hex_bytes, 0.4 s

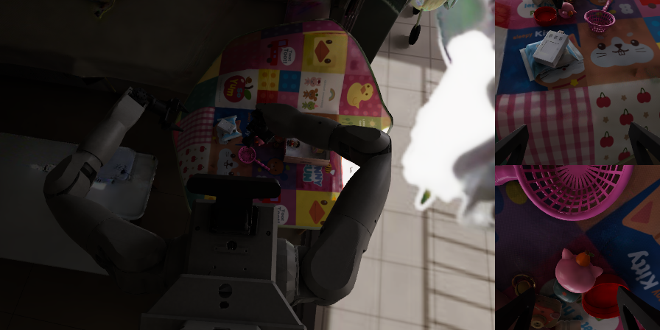R 57 1260 604, 1 100 1, -75 0 67, 72. L -277 1173 637, 75 65 -14, -19 0 -98, 89. Camera 1322, 0 94 35, 100 0 0

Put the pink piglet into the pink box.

8227E29858128127F530F800800800800800800000
